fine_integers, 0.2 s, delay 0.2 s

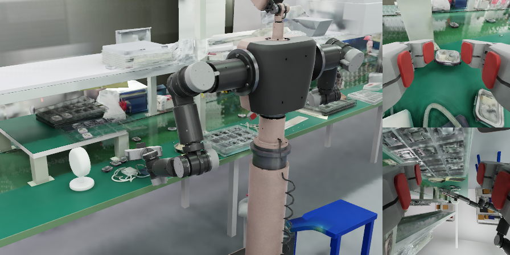R 380 -291 119, 16 79 -59, -98 20 -1, 105. L 542 301 45, 87 -34 -36, -36 -93 1, 43. Base. Camera -1149 1215 860, 76 -55 -34, -58 -81 0
37972,-29108,11855,-14639,17830,7360,10530,54185,30095,4455,23808,-4406,16383,4314,0,0,0

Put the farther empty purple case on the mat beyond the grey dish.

37983,-29112,11850,-14639,17816,7374,10479,53830,30042,4592,23829,-4545,16346,4278,0,0,16
